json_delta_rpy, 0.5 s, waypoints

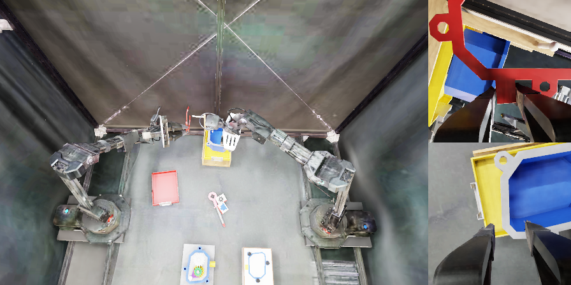R 285 -24 219, 6 35 -94, 99 -17 1, 24. L 359 136 177, 28 -95 -16, 40 -3 91, 15. Camera -167 16 1135, 44 0 -90, 2 -100 1

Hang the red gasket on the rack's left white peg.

{"right": {"rotation": {"roll": -0.1, "pitch": 0.0, "yaw": 0.0}}, "left": {"position": {"x": -3.4, "y": -35.3, "z": -5.0}, "rotation": {"roll": 0.9, "pitch": -1.4, "yaw": 0.5}, "grip": 0.00}}
